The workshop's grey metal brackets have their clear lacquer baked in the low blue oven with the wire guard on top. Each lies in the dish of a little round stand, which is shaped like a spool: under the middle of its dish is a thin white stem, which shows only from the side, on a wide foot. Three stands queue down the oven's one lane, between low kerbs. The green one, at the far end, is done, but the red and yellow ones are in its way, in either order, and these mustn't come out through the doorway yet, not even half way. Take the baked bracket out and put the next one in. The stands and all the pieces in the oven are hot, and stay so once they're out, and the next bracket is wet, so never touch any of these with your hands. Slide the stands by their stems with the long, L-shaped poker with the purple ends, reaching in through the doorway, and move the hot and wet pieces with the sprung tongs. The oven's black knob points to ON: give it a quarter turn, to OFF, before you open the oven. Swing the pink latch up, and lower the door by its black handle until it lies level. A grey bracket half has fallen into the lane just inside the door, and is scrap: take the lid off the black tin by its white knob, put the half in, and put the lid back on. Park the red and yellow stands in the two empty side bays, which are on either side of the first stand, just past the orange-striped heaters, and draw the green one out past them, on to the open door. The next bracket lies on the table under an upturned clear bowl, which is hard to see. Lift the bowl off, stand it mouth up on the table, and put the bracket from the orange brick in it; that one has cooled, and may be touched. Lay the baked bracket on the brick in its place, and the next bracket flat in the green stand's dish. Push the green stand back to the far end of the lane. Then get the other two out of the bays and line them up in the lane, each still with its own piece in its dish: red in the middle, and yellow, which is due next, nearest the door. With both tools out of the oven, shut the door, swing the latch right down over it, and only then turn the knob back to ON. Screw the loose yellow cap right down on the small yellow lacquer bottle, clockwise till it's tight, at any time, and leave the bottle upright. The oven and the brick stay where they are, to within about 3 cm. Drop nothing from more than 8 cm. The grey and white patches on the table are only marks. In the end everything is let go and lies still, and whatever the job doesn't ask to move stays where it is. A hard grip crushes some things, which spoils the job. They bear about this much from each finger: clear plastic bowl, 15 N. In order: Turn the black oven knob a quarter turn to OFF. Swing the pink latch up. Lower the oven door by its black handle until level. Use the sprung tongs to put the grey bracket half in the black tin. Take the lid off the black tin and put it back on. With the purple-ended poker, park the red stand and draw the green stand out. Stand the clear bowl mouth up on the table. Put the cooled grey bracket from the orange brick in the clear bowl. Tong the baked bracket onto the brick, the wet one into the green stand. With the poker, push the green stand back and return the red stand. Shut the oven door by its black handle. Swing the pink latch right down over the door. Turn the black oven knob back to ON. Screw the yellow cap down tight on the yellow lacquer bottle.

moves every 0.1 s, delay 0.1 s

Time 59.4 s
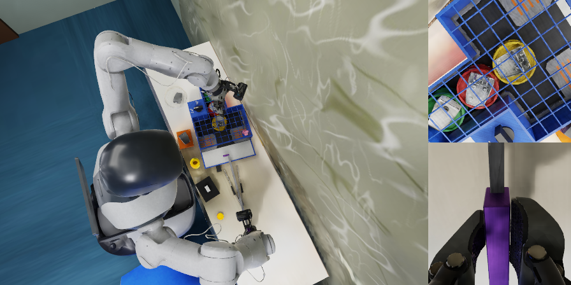C576 R546830223497599513597499525017e506701211 L522777361548586483466500406119e422686371

R487502537
R488503532
R491502522
R493501514
R497501505
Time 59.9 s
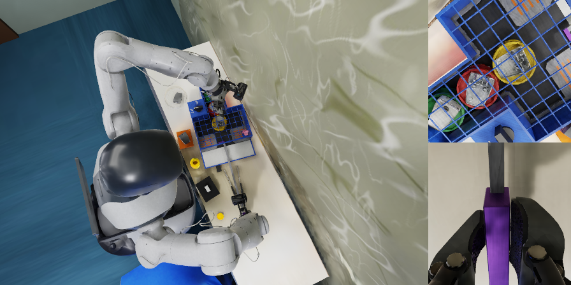C576 R541831239497599513597499526017e505700220 L522777361548586483466500406119e422686371

R498501502
R498501500
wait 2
R497501507
R494501514
R491500525
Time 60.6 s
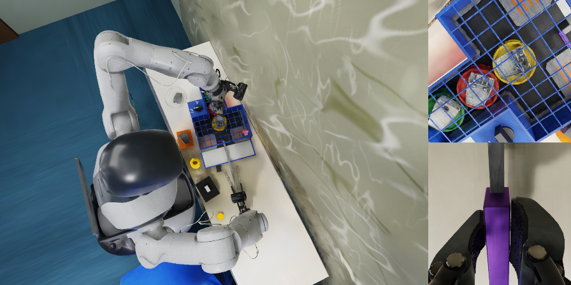C576 R541831242497599513597499526017e505700222 L522777361548586483466500406119e422686371

R488500532
R488500536
R487501535
R488501534
R489500535
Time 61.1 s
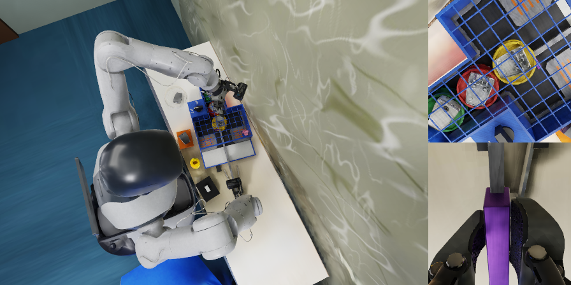C576 R535831258497599513597500525017e503700231 L522777361548586483466500406119e422686371

R495500530
R500500524
R510500514
R518500509
R523500506
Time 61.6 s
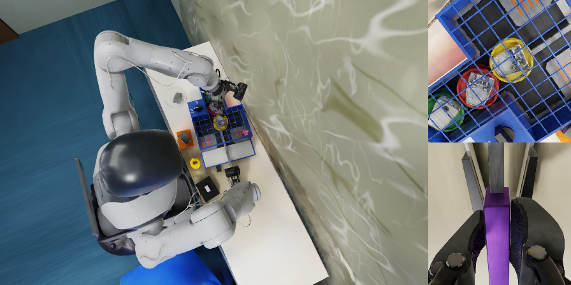C576 R536831270496599513596500526017e503702238 L522777361548586483466500406119e422686371

R523501506
R523501505
R523501505
R523500505
R523500505
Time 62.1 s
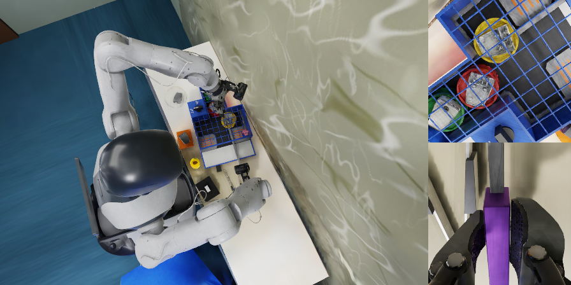C576 R548831274496599513596500527017e507707239 L522777361548586483466500406119e422686371

R519500503
R515500502
R508501500
R503500499
R500500499
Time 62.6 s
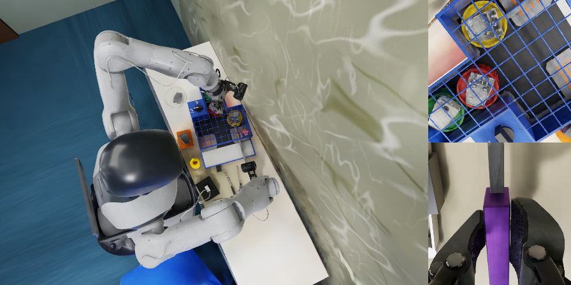C576 R554831276497599513596500527017e509711240 L522777361548586483466500406119e422686371

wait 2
R494500497
R486500496
R480499501
R478498507
R481499518
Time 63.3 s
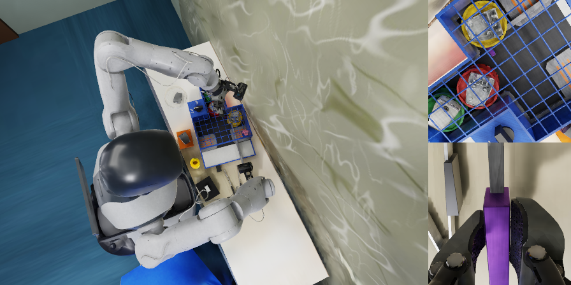C576 R549832275497599513597500526017e508709240 L522777361548586483466500406119e422686371

R485500526
R489499532
R491500533
R490500531e503508506
R489501528e505508502
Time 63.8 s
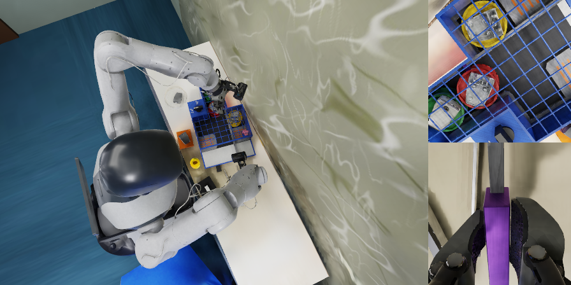C576 R542831288497599512597500526017e504709246 L522777361548586483466500406119e422686371

R486500515
R484500501
R485500491
R488499490e503494487
R497498484e507496482
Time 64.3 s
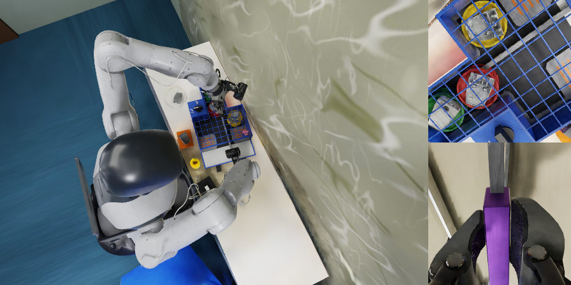C576 R535832292497599513596500527017e504708246 L522777361548586483466500406119e422686371

R503498480
R507499477
R507499476
R506499476
R506499477
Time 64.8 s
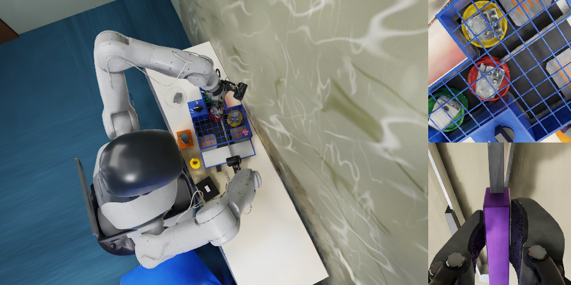C576 R537831282497599513596500527017e506706238 L522777361548586483466500406119e422686371

R506499476
R506499476
R504499483
R501500490
R491500495500499501490
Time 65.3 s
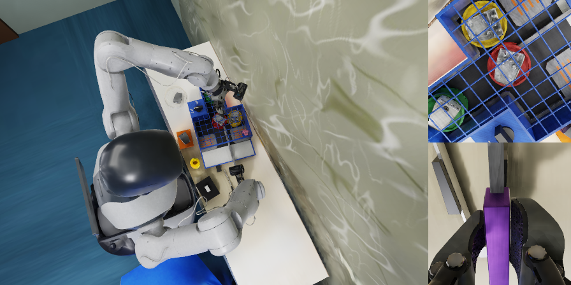C576 R540831272497599513596500526017e507704232 L522777361548586483466500406119e422686371

R483499495500498501490
R478499494500497500490
R476499495
R475499494500498501490
R476499494500497501490
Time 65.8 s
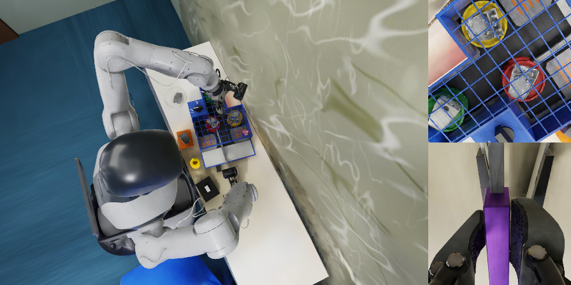C576 R531831269496599512596500529017e505701231 L522777361548586483466500406119e422686371

R481499496
R485499497
R492499499
R496500500
hold
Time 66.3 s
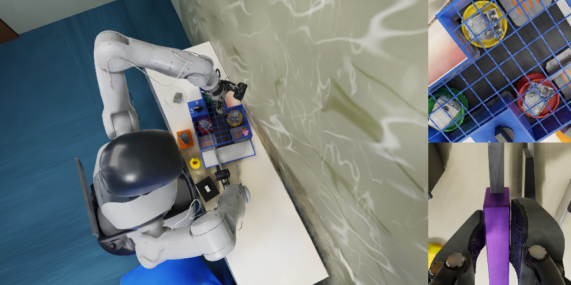C576 R524831267496599512595500531017e503699230 L522777361548586483466500406119e422686371

hold
R506500503
R514500506
R526500509500502500490
R534500510500503500490
R535500514500503499490
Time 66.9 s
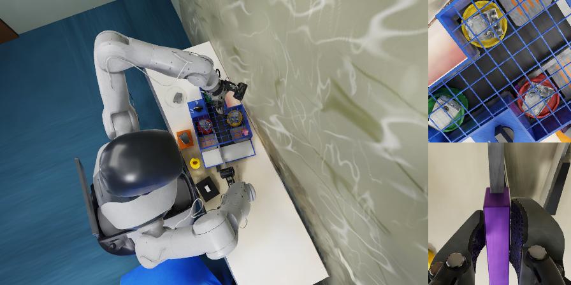C576 R531831270495599513595501530017e505702231 L522777361548586483466500406119e422686371

R531501517500503499490
R521501524
R515501529
R505501532
R499501532
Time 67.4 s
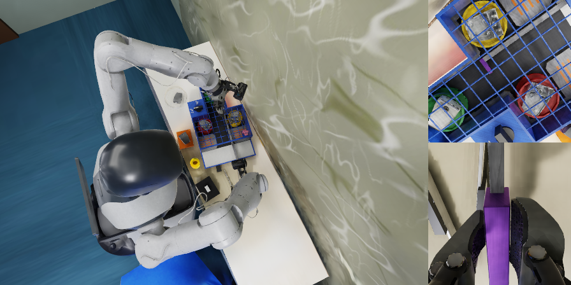C576 R543831280496599513597500526017e508708237 L522777361548586483466500406119e422686371

R493500533
R492500533
R490501533
R490501533
R490500533e502512511
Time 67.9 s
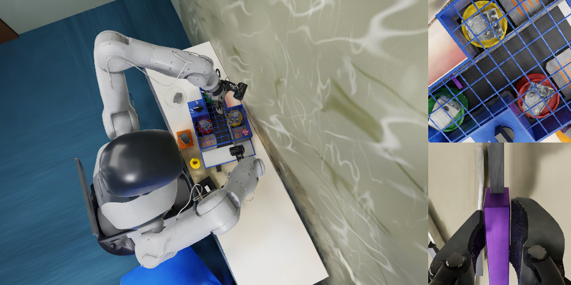C576 R540831297496599513597500526017e507712246 L522777361548586483466500406119e422686371

R491500533e504514508
R490500535
R491500534
R487501520
R484501506e504501495
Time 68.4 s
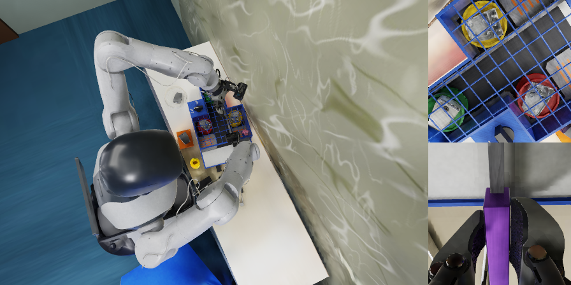C576 R535831312496599513596500526017e507717252 L522777362548586483466500406119e422686371

R484500495e507497487
R484499493
R494499485
R503498480
R509498477
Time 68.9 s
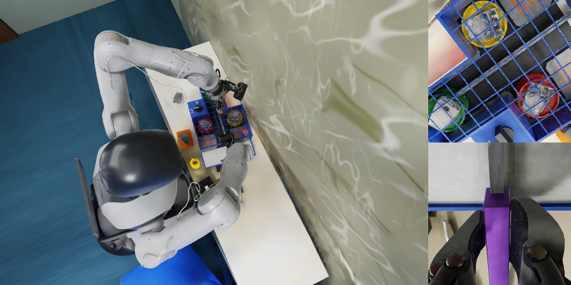C576 R529832309496599513596500527017e508716248 L522777362548586483466500406119e422686371

R509499476e508495480
R508499475e507496480
R507499476
R508499473
R509499470
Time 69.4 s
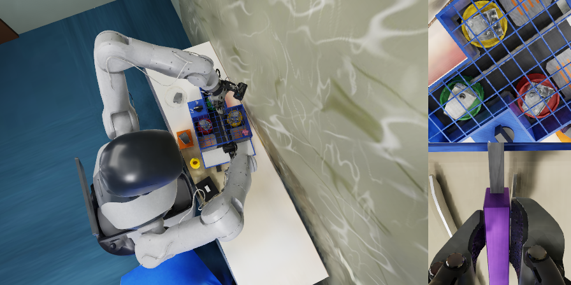C576 R533831298496599513596500527017e510713239 L522777362548586483466500406119e422686371

R509499467
R509499467
R510499466
R510499466
R509499467
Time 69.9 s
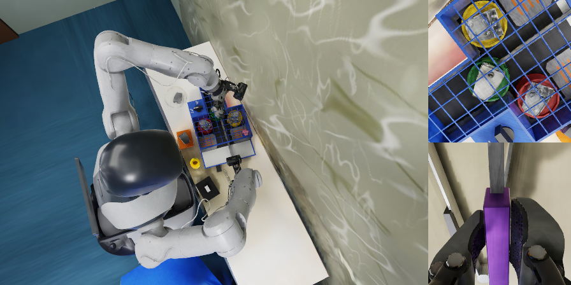C576 R537831281497599513596500528017e512710229 L522777362548586483466500406119e422686371

R509499467
R509500467
R509500466
R508499467
R509499467
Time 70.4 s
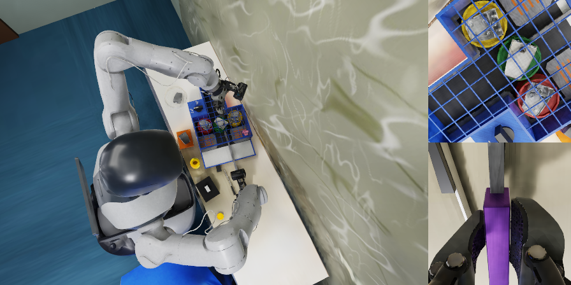C576 R542831265497599513596500528017e512708218 L522777362548586483466500406119e422686371

R509499467
R509499467
R508499467
R508500467
R508500467
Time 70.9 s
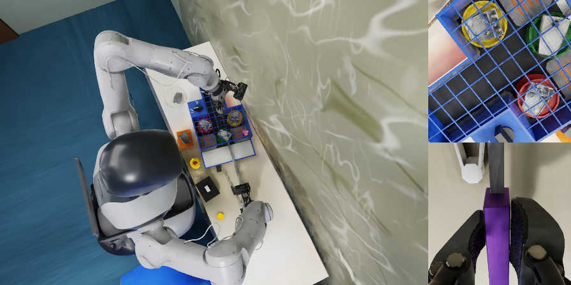C576 R547831249497599512596500528017e511707207 L522777362548586483466500406119e422686371

R509500467
R510499468
R510499468
R507499476
R505499483
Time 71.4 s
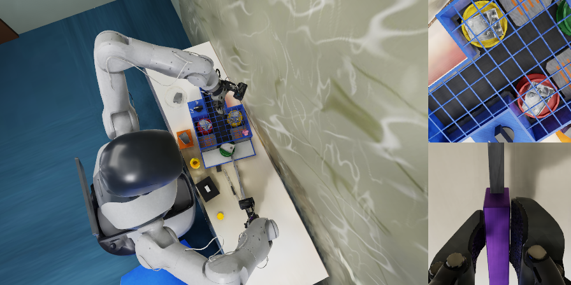C576 R550831233496599512596500528017e510708198 L522777362548586483466500406119e422686371

R503499493
R502499497
hold
hold
R503500504 L492504503501502501500
R506500507 L485508507501503502500
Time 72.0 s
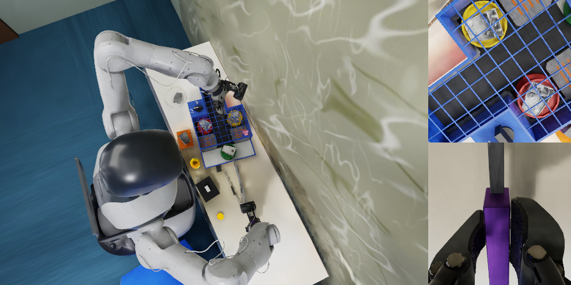C576 R552831230496599513596500527017e509709195 L522777362547586483465500406119e421686371

R513500508 L468516515501507503500
R518500506 L454523521502510504500
R520500494 L447527524502510505500
R518501482 L447526524502511504500
R518501471500499500490 L447526525502510504500
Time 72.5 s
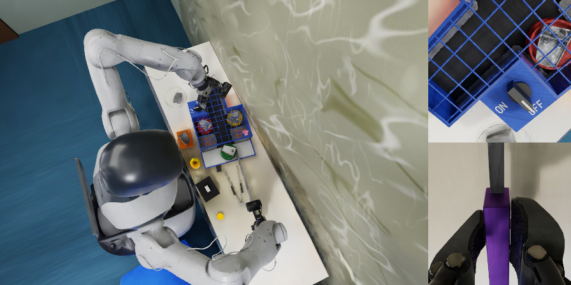C576 R559831230496599513596500528017e512712197 L502788372538590480450502413119e411690376

R517501467 L446527524502510505500
R522501470e504508498 L446527524502511504500
R527501474500500500490e508511506 L447526524502511504500
R526509479 L455523520501508504500e479510502
R523517484 L462519517501507503500e485506500
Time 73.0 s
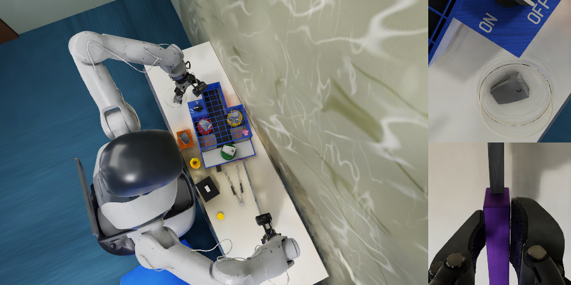C576 R570831216496599513596500529017e514717195 L474801385526594478433501426119e396697381

R511523490 L474513512501505502500
R504525491e510516511 L485507507501502501500
R500519496e507509513 L494502503
R499512496 L498500500
R500505500500499500529 Le505495497
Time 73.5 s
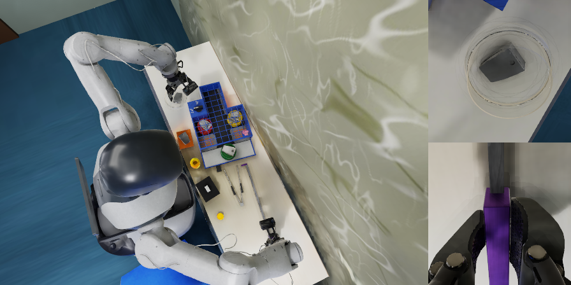C576 R574841212496599513596500529017e519725198 L464806390522595478429500430119e392699381

R500502501500499500529 Le505495498
R501501500500500500522 L498501500
R500501500500500500505
hold
hold
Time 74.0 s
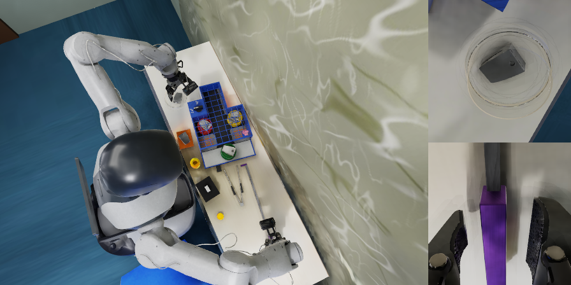C576 R575842212496599513596500529044e519725198 L464806390522595478429500430119e392698381

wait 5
R500494500 L496505503501500501500
R500487500 L492511506502500502500
R501473500 L484524511503500504500
R501463500e490474507 L478534516504500505500
R502461500e490473511 L475538517504500506500e511509511
R502464499 L476539518505499506500e513510512
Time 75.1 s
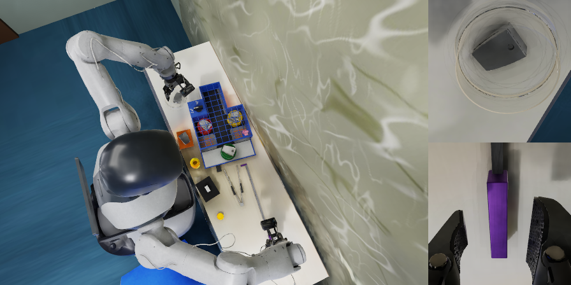C576 R574831212496599514596500529044e516719199 L457817395517597484428501431119e393701384

R501475499 L484531510503499504500
R501484500 L492522503
R500493499e499494513 L498518502
R500497499e501496517 L499519501
R500499497 L499516500
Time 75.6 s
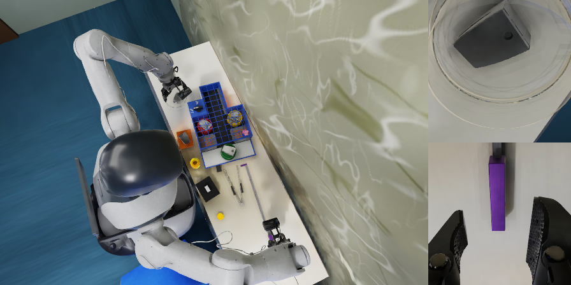C576 R575822212496599514596500529044e514712202 L452830399513598487428500430119e397707389

L500513500
L500507501
Re501500507 L500503501
Re501500506 L500501502
hold
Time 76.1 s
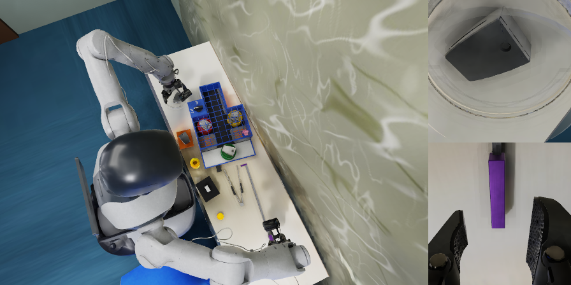C576 R575822212496599513596500529044e514711205 L452834399513598487428500430119e397710391

L501500501500500500495
L501500501500500500495
L500500501500500500494
L500501501500500500494
L500501501500500500494
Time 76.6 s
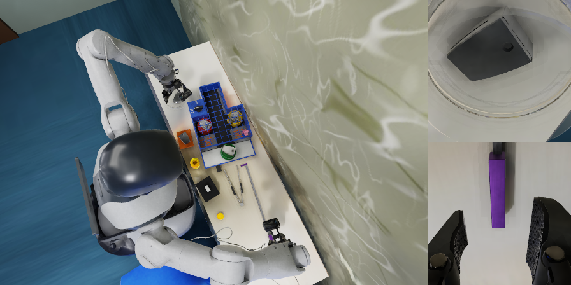C576 R575822212496599513596500530044e514711206 L452834399513598487428500431113e397710391

L500500500500500500494
L500500500500500500494
L500500500500500500495
L500500500500500500495
L500500500500500500507
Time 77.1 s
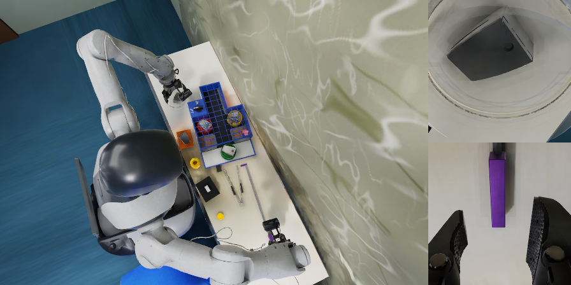C576 R575822212496599513596500530044e514711206 L452834399513598487428500431109e397711391

hold
hold
hold
L499494502
L497488504
R495498507502500501495 L498475505
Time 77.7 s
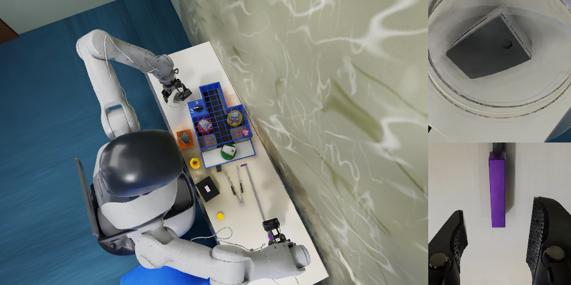C576 R575822212496599513596500529044e514711206 L452833399512598487428500431109e397709390

R489496514505500502495e497494509 L498466503
R477491529511499504494e492487507 L500457503
R468487538514499505500 L501451501
R463484545518499506500 L502449501e501466467
R461482549519499506500 L503450501e503468466
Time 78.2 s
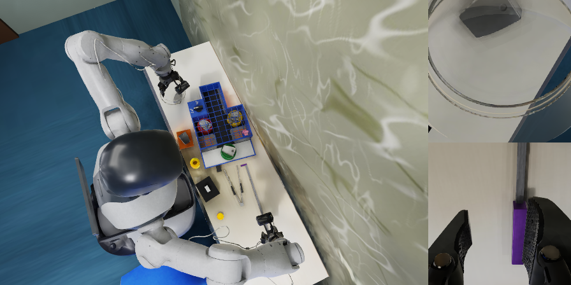C576 R564818225489595529595502530037e511707207 L451813400512598486428499431109e395697380

R460482549519499506500e488486496 L506458494498503495500
R460482550520499506500e490488498 L512465486496505490500
R460483547519499506500 L520477474492508483500e477503490
R459483548519499507500 L526486464488511477500e476511499
R459482549519499507500 L526492458486513476500
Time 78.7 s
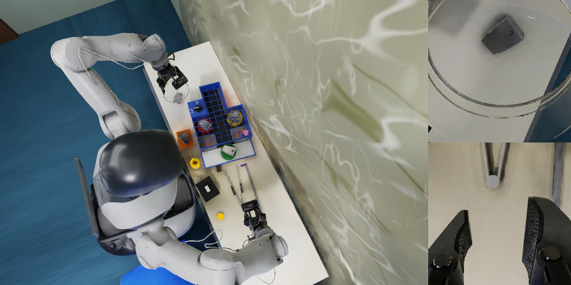C576 R543810250478578559595502533037e506701203 L457796392529593476422508438109e388691371

R459482549519499507500 L528494455485514474500
R459482549520499507500 L530494454485514473500
R458482548520499507500 L529494454485514474500e495528522
R458483547519499507500 L528494454485514474500e504529526
R458483548519499508500 L526496454485514476500
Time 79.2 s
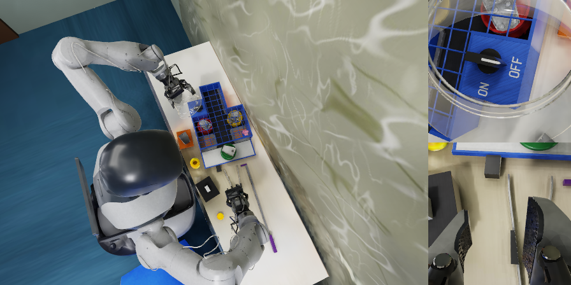C576 R522802275470550581594501534037e506704200 L473792370556561444418534454109e380706380

R457483548519499508500 L526496454485514476500
R457484547519499508500 L527494456485514474500
R457483546519498508500 L527494457485514475500
R457484546519498508500 L527494458485514475500
R463486540516499507500 L523495464487512479500
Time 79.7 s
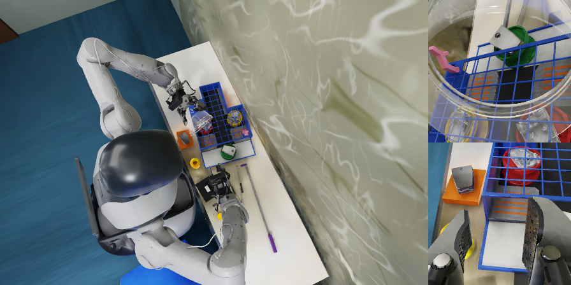C576 R502793299465516592593500536037e514714202 L486789346556515418429560463109e387731395

R467489533513498506500 L520496470489510483500
R478493522509499504500 L514496481493506488500
R486496514505499503500 L509497489496503492500
R495497506 L505498496499501496500
R500498502 L502499499
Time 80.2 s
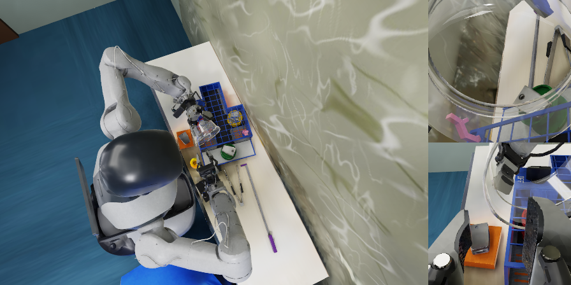C576 R490789312462498593593501538037e520724210 L493788335545491411440570462109e397752400

R502499501 L501499501
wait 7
R497500507
R494500514
R491500519
R490500521
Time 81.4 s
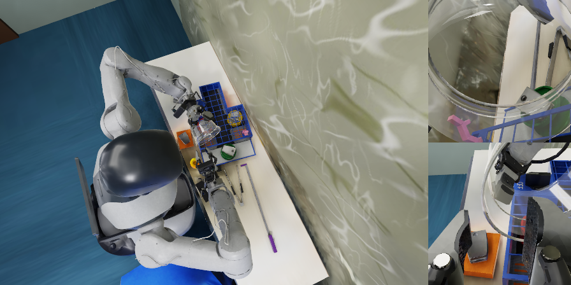C576 R489788316463497593593501537037e521725213 L494788335545491411440571462109e397752400

R490500520
R490500518
R492500514
R493500512
R497500507500500500495
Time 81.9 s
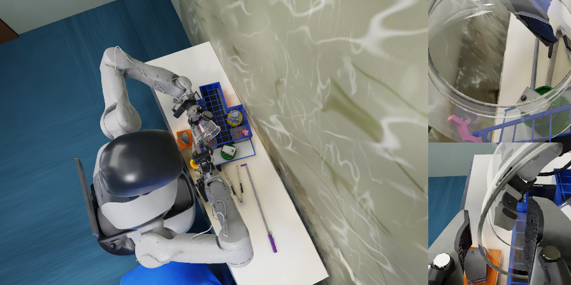C576 R485788325463497593593501537037e522727219 L494788335545491411440571462109e397752400

R498500502500500500495
R500501500500500500494
R500501500500500500494
R500501500500500500494
R499500500500499500494
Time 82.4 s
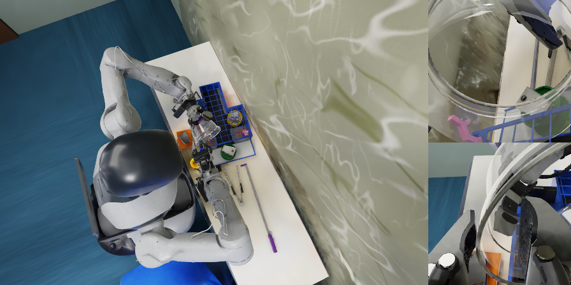C576 R484788326463496593593501537028e522728221 L494788335545491411440571462109e397752400

R500500500500499500494
R500500499500500500494
R499500499500500500494
R499500499500500500494
R500500500500500500494
